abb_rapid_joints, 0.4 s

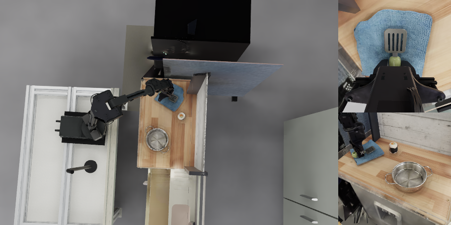R joints 33 20 15 -2 53 59, 287 177 17, 0 -1 -100, -44 -90 1, 23. Camera 323 -82 1464, -1 12 -99, 100 7 0
MoveAbsJ [32.8,19.9,15.2,-1.7,53.3,58.7], vmax, fine, tool0;
g_MoveTo 23.3;

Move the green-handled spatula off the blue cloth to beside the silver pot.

MoveAbsJ [32.8,14.7,12.3,-1.7,61.8,58.0], vmax, fine, tool0;
g_MoveTo 0.4;
